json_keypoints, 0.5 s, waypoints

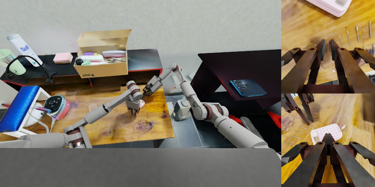R 584 -13 43, -31 63 -71, 90 44 1, 0. L 472 38 15, 0 -1 -100, -33 -94 1, 15. Base. Head 0 55. Camera 114 -3 765, 58 -1 -82, 0 -100 1
{"right": {"points": [621.3, -89.3, 128.0, 575.2, -17.6, 42.9, 593.1, -8.7, 43.1]}, "left": {"points": [471.2, 38.8, 135.4, 466.0, 21.5, 15.5, 477.5, 54.1, 15.3]}, "base": [0.0, 0.0, 0.000], "head": [0.000, 0.958]}

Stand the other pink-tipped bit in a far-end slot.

{"right": {"points": [619.3, -89.0, 125.9, 573.1, -18.1, 40.2, 591.0, -9.2, 40.3]}, "left": {"points": [469.4, 40.2, 135.4, 463.9, 22.1, 15.5, 476.0, 56.4, 15.3]}, "base": [-0.2, 0.1, 0.000], "head": [0.000, 0.956]}
